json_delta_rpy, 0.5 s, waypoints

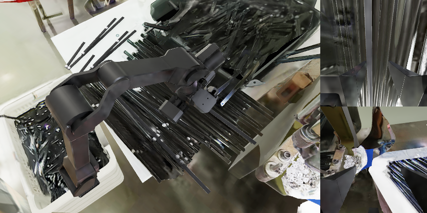R 353 -230 266, 75 2 -66, 2 -100 0, 86. L 383 236 48, 24 5 -97, -95 -19 -24, 42. Camera 96 6 725, 27 35 -90, 79 -61 0

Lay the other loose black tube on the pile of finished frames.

{"right": {"position": {"x": 0.0, "y": 0.1, "z": 0.2}}, "left": {"position": {"x": -0.2, "y": 0.2, "z": 0.8}, "rotation": {"roll": 0.1, "pitch": 0.0, "yaw": 0.0}, "grip": 0.00}}
